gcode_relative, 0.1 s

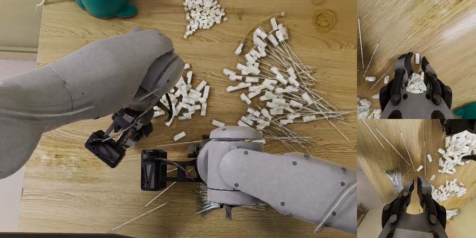R 287 -92 84, 11 16 -98, 99 5 12, 8. L 342 66 17, -35 24 -91, 56 83 0, 21. Camera 206 -52 965, 18 1 -98, 5 -100 0

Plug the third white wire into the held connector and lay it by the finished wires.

T1 G91 G1 X0.0 Y0.0 Z0.0 A0.0 B0.0 C0.0 S8.0
T2 G91 G1 X-0.3 Y-0.2 Z-0.3 A0.0 B0.0 C0.0 S22.0
